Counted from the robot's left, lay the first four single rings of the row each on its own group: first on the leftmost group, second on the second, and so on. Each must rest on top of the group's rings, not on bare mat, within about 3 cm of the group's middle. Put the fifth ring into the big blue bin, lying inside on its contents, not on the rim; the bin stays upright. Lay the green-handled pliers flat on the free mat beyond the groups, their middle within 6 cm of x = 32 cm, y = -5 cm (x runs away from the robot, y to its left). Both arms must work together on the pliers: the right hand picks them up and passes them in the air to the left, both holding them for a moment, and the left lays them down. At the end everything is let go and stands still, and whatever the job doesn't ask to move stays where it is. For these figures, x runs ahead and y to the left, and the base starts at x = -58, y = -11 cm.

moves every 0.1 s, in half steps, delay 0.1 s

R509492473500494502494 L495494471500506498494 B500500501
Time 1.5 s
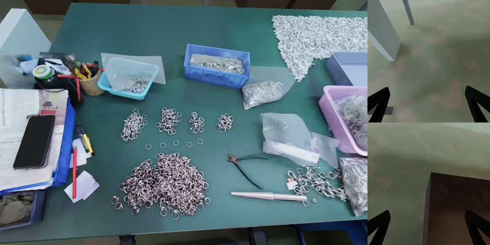C562 R578721294498555584598486511099e599695176 L447716284483552584598513512099e450695164

R515486445500488504494 L485486442500512498494
R533480427500488502500 L474480419500514500500
R529488447498494498500 L468484441500508502500
R521478454502492500494 L473476449502508502493
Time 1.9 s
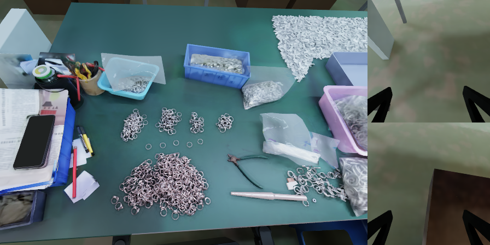C562 R581719285492556583598488518093e604694169 L446715274492553584599510504093e447694156

R515472445502488504494 L484474442502512498493
R533478427500488500500 L471474423502514502500
R525488446500492500500 L474486441500508504500
R519482452500492500494 L477480448502508502494
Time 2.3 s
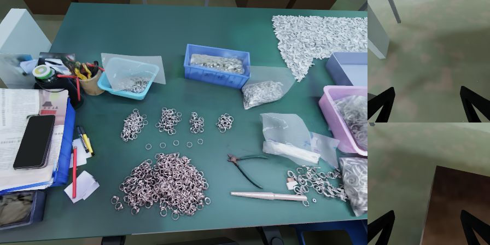C562 R585716274485556582596490525087e611691159 L444712263500554584600508495086e440690145

R516476443502488504494 L486474440502514498494
R529476426500486500500 L473474421500514502500
R523488446498492498500 L475484443500510504500
R519480454500492500494 L483478450502510502494
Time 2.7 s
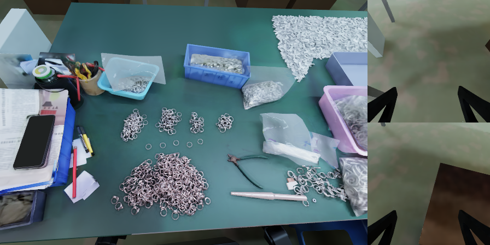C562 R589712264477556580594492532081e619685150 L442710251508554584599505487080e434684133

R514474443502488504494 L486476440502514498494
R529478426500486500500 L475476423500514502500
R521490446496490500500 L479486446498510504500
R519484452498490500494 L485478452500510502494
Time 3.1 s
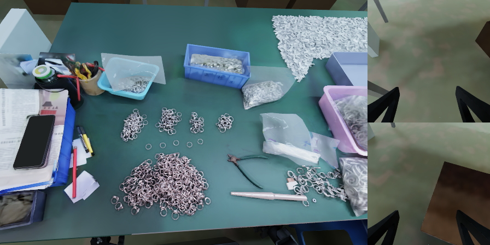C562 R592709253470555578592494539075e626678140 L440707240516555582598503479074e429677122

R516476443502488504494 L488472441502514498494
R527482424498486500500 L477476421500516502500
R517490447496490500500 L483488448498510502500
R517480453498492500494 L486474460500510502493
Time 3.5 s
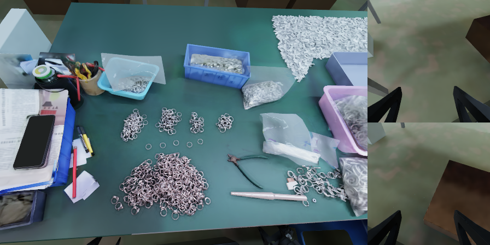C562 R596705243463554575589496546069e632669132 L438704228524554580596501471068e424667113

R515470445500488504494 L492458455502514498493
R523474430496486500500 L484460440498514504500
R524458436496486500495 L487444447498514502500
R518436439500486500495 L490418455502514500500
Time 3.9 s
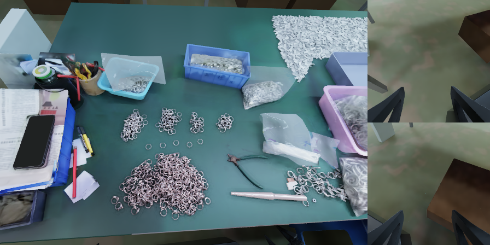C562 R600699231455554571584500554061e639655124 L436696217533554578593497463060e419655105

R515416453500486498493 L491396473501514506493
R505406466498488500500 L497386486501512506493
R499390486502488496494 L506374499505512507492
R493384491502490496500 L506374499504510504500
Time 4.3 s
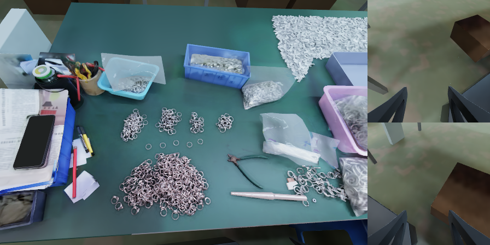C562 R603683224450553568581501559054e644642119 L434679213537554576591497458052e414642101

R490382495502490496495 L508376499503512506495
R490382495502488496500 L506378501503512508500
R492386495501490494494 L508376503503512506494
R492386495501490494500 L508378503503510506500
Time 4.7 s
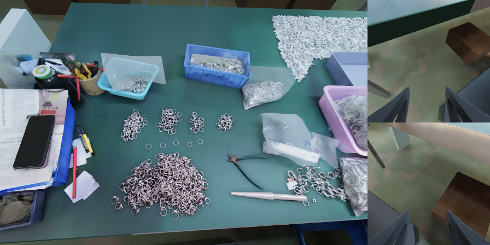C562 R603659224447553566578501562047e649629119 L434654213541554574589496454046e408631101

R490386497502490496494 L509382509505508507495
R492390501503492494500 L513386515505508507500
R487396511503494494495 L517390528503504508500
R480400522502496496500 L522394538503502508500
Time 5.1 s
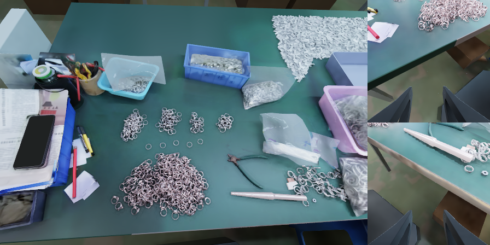C562 R603633225445553564576501565039e654618123 L433629216541554573589496454040e401622108

R470408535502498496500 L535396550505502507500
R466412543 L534396562507498507500
R457416552502500496500 L542398566505500507500
R456416564504504496500 L544400569506498505500
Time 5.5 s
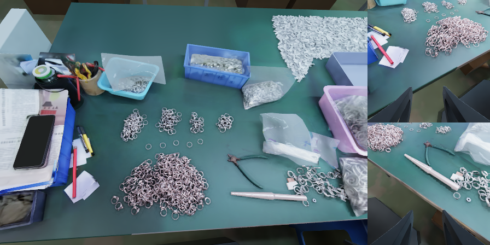C562 R599617233447554565578502562038e660613136 L437612226537555575591496458040e393613122

R448420563502502496500 L539402570506498505500
R449420565502502496500 L538400568506496505500
R461436550 L520434544506496503500
R480456536502502500500 L513468515506502503500
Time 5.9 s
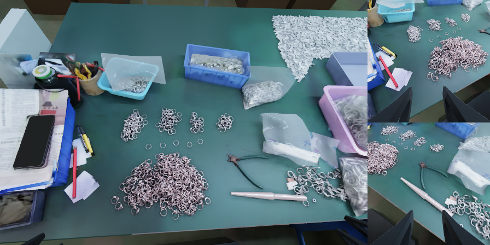C562 R590602246450554568580499560038e666604160 L444596239532556577593499462040e386600142

R497472528500506502500 L496492500
R496476522 L498494500
R494478520 L498492500
R498480516 L498492500
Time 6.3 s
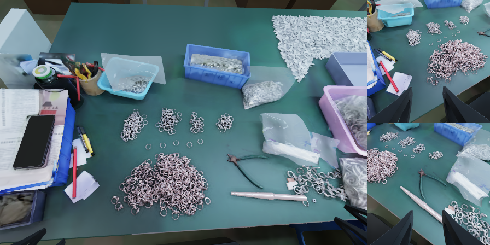C562 R587596251451554569581499558038e666599170 L445594240532555577592500462040e386597145

R499484514500504502500 L498494500
R497484514 L500494500
R495486514
R497484514
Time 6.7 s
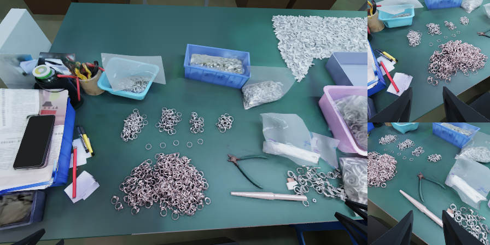C562 R587594252452554569582499557038e666597173 L444594240532555577592500462040e386597145

R501488512
R501492506
R504496504
R504496504
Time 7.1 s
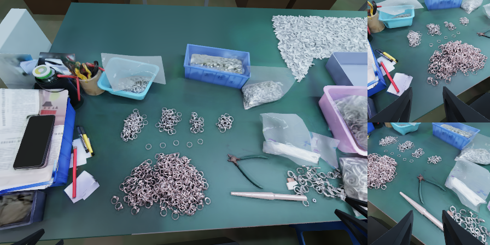C562 R586593254452554569582499557038e665596175 L444593240532555577592500462040e386597145

R504496504
R504496504
hold
hold
hold
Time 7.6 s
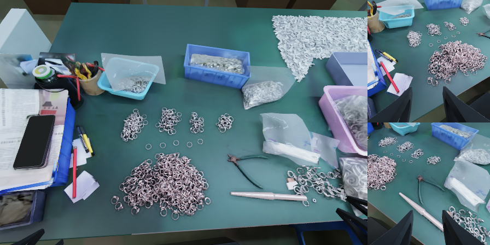C562 R587592254452554570582500557038e665596175 L444593240532555577592500462040e386597145

hold
B505500500
B510501500
B514502500
B518503500
B520503500
B520504500
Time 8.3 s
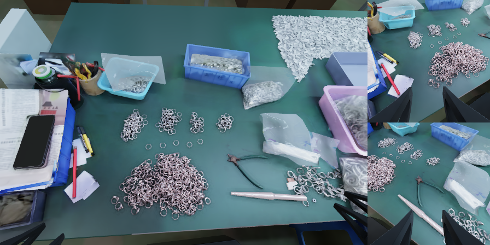C562 R586592257452554570582500557038e665596178 L444593243532555577592500462040e386597148

B520504500
B520504500
B520504500
B520503500
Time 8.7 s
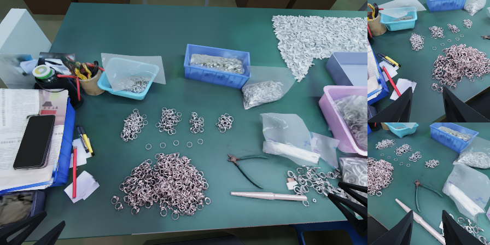C562 R585592262452554570582500557038e664596183 L442593248532555577592500462040e384597153

B520503500
B520503500
B520504500
B520504500
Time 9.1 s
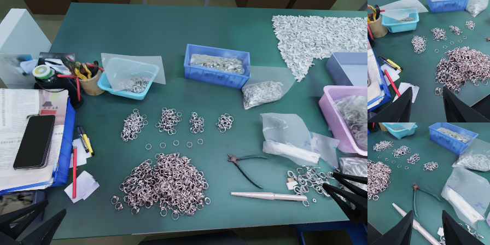C562 R584592267452554570582500557038e663596188 L442593253532555577592500462040e383597157

B520504500
B520504500
B520504500
B520504500
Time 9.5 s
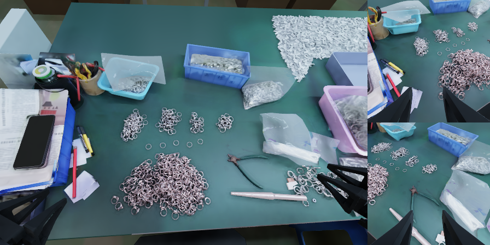C562 R582592272452554570582500557038e661596192 L440593257532555577592500462040e382597162

B520504500
B520504500
B520504500
B520504500
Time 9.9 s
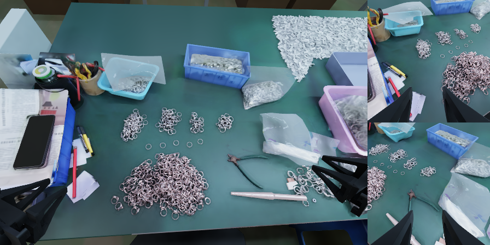C562 R581592277452554570582500557038e660596198 L439593263532555577592500462040e381597168

B520504500
B520503500
B520503500
B520503500
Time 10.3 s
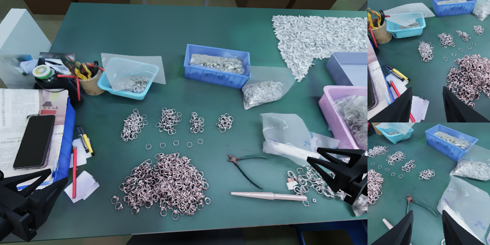C562 R580592281452554570582500557038e659596202 L438593267532555577592500462040e379597172

B520504500
B520504500
B520504500
B520504500
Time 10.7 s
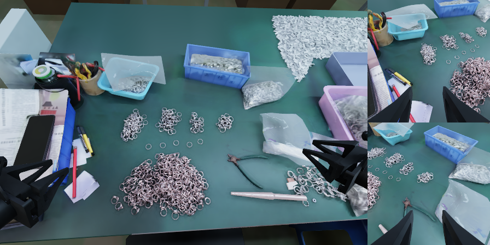C562 R579592286452554570582500557038e658596207 L437593272532555577592500462040e378597177

B520504500
B520504500
B520504500
B520504500
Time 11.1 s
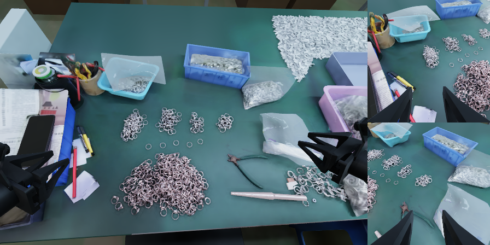C562 R578592291452554570582500557038e657596212 L435593277532555577592500462040e377597182

B520504500
B520503500
B520503500
B520503500
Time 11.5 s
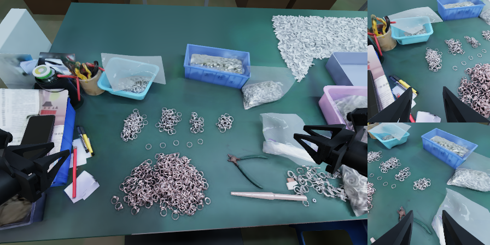C562 R576592296452554570582500557038e655596217 L434593282532555577592500462040e376597187

B520504500
B520504500
B520504500
B515503500
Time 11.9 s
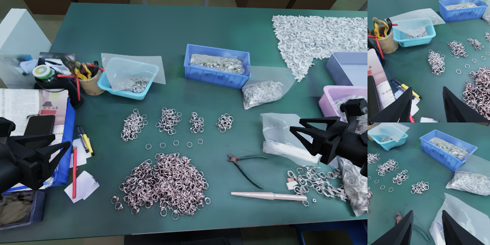C562 R575592301452554570582500557038e654596222 L433593287532555577592500462040e375597191

B510502500
B506502500
hold
hold
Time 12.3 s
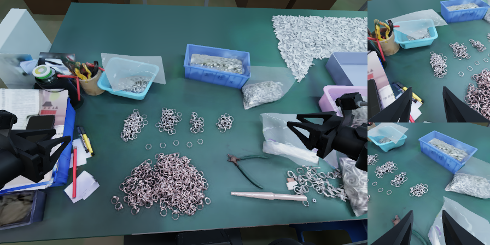C562 R575592304452554570582500557038e653596225 L432593290532555577592500462040e374597195

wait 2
R488514503489502491500 L522522506485500507500
R473528507479504484500 L543542512473500511500
R465518507487498487500 L551536509479506512500
R469526505485498487500 L554548505475506514500
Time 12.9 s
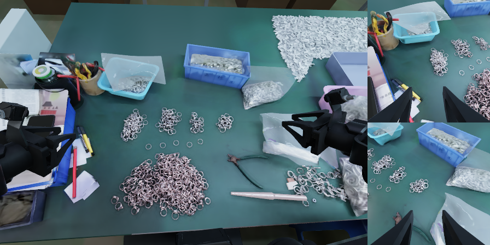C562 R572595305456562565583501555038e652592231 L436596292529562573593499464040e374592201

R476534504477504484500 L550556507466500515500
R471526505483498484500 L552546507475508514500
R469522505485498485500 L554548505475508514500
R477530508479504484500 L544560504465498513500
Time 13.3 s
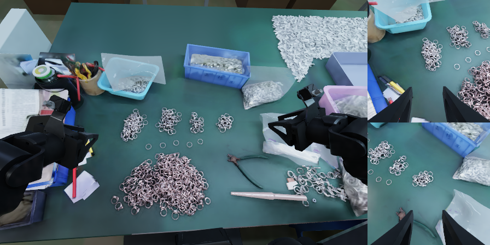C562 R567600306464575556584500554038e648585242 L444602294524575562593500464040e377581215

R475522510485500489500 L550550505471506513500
R475522512483500488500 L547548509475506514500
R481530510477506486500e464450541 L539558510467496511500
R477524510483502486500e464448535 L541550508471502511500
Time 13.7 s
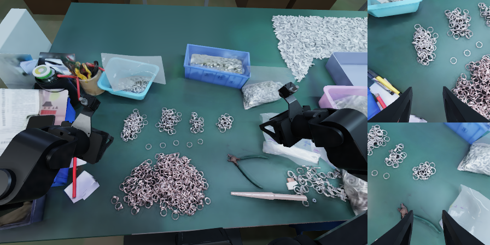C562 R562606307472585545585501552038e643579251 L452610295518587546594500465040e382573228

R477520508483500486500 L543544512475502512500
R479530512475504486500 L539552512467496511500
R479528512481502488500 L539546512473502511500
R475532510479502488500e454456536 L539544514475500512500
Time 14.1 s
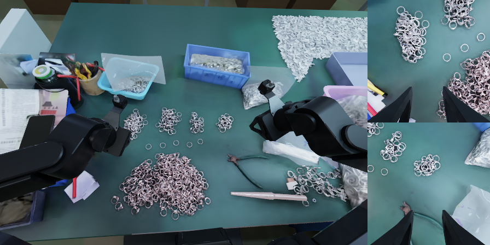C562 R557609309481592534585498552038e635570259 L461618297511595529593500464040e391565244

R479540508471506487500e448452535 L539550512467496511500
R481520514485504487500 L539546512473500511500
R481518512485502489500 L533542511479500510500
R487524509481504488500 L523540508479496506500
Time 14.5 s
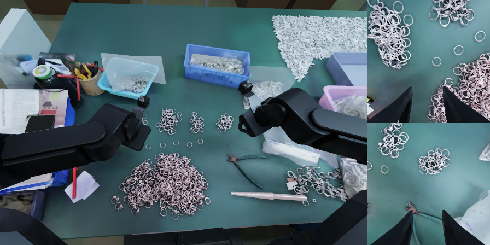C562 R552615309489597520586499551038e625562267 L469625299504599513593501464040e402562258

R481526512483504490500 L527546509479498506500
R485524507487502493500e464480523 L522534504483500506500
R500516504492502497500e483484504 L512530503490498503500
R504504504 L508530503e508524525
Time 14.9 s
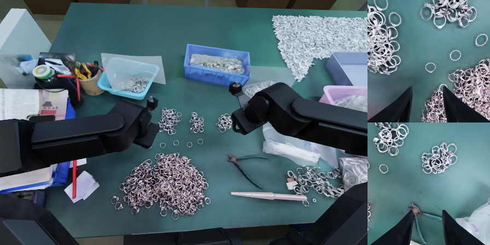C562 R549619310495599510587500550038e619560271 L473630301501600503594500465040e408563265

L508534499
R502504500 L510528499
L512520499
R502504500 L510520499
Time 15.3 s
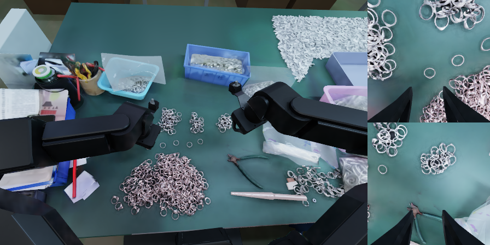C562 R549618311495599510587499550038e619559271 L474634301501600501594500467040e409565268

L510524499496504502500
L508522499
L504516500
L502512500
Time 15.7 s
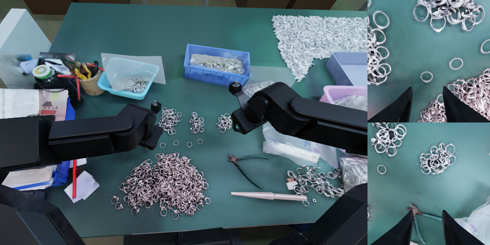C562 R549619311495599510587499550038e619558271 L475636301500600500594499466040e410567270

L502510500
L502510500
L502510500
L502510500
L502508500
hold
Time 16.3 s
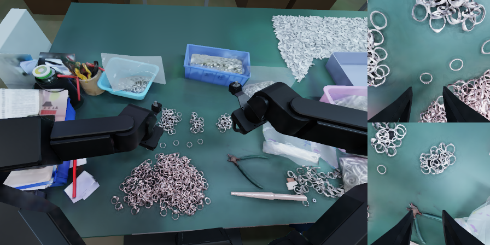C562 R549619311495599510587499550038e619558271 L475637301500600499594499466040e410567270

hold
hold
L500508500
L498512502
L498516500
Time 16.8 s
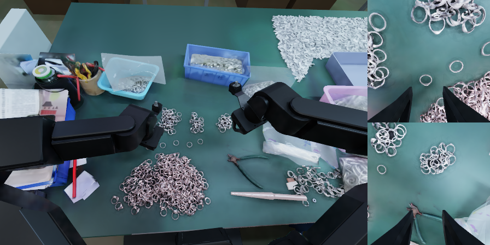C562 R549619311495599510587499550038e619558271 L475638301500600500594500465040e410568271

L496518500
L496518500
L496518500
L496516500
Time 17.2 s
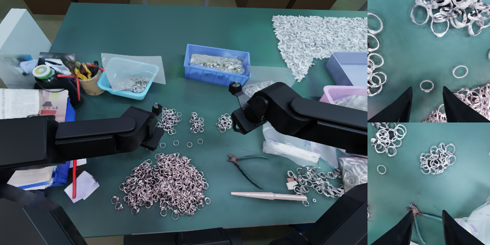C562 R549619311495599510587499550038e619558271 L475641302500600500594500466040e410569272

L498512498
L498508498
L498508498
L498508498
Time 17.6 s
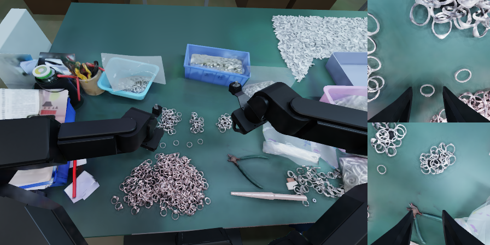C562 R549619311495599510587499550038e619558271 L475643302500600500594499466040e410571272

L498510496
L498508498
L498510496
L498510496
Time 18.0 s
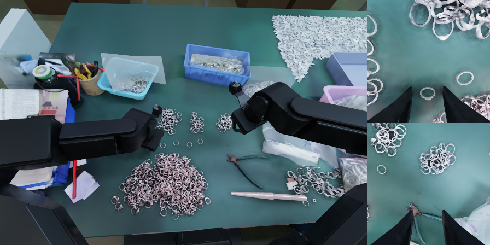C562 R549619311495599510587499550038e619558271 L475644302501600500594499466040e410571273

L500500500
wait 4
L497500494
L495500489
L495500489500500500460
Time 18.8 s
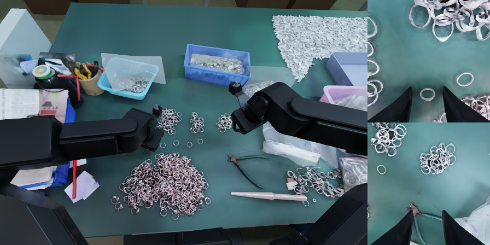C562 R549619311495599510587499550038e619558271 L475644302500600500594499466040e411571273

L495500491500500500460
L499502492500502500476
L499502492500502500481
L494470497500500498481
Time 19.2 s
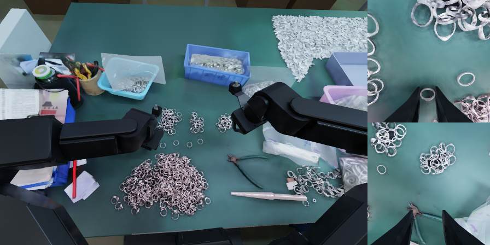C562 R549619311495599510587499550038e619558271 L475644302500600500594500466019e410571273

L488440503500500498481
L471442533
L456462560506492499490
L445482569504488500490
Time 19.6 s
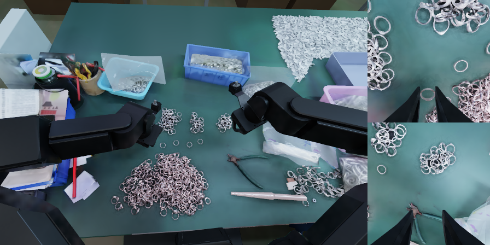C562 R549619311495599510587499550038e619558271 L471637305500600499593500463019e409567269

L448488561502490500490
L454488556502488498490
L459490546502490498490
L466492537502492498490e503482488
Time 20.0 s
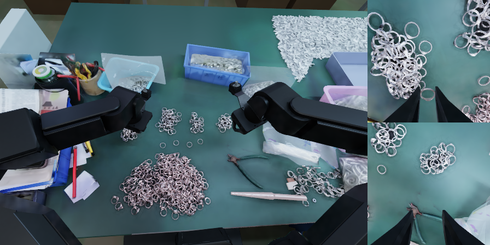C562 R549619311495599510587499550038e619558271 L465636314500600499594500466019e407568268

L471494529502492498490e505478488
L473486526502494502490
L486494519
L489504513
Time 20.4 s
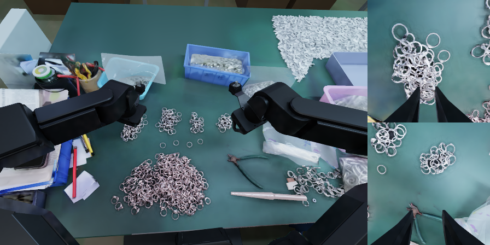C562 R549619311495599510587499550038e619558271 L460636319500600499595499468019e408566267

L491508509
L493510509
L493514507e504498502
L491516505e504498502
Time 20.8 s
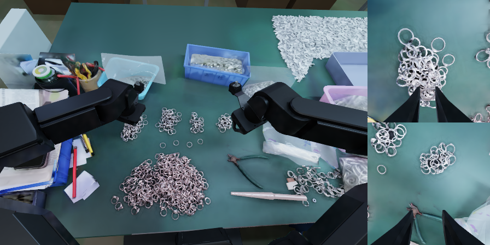C562 R549619311495599510587499550038e619558271 L459638321500600500595500468019e408566267

L494506503
L498500504
L498500504
L498500504
L498500504
L498500504
L498500504
L498500504
L498500504502498500519
L498498504502498500519
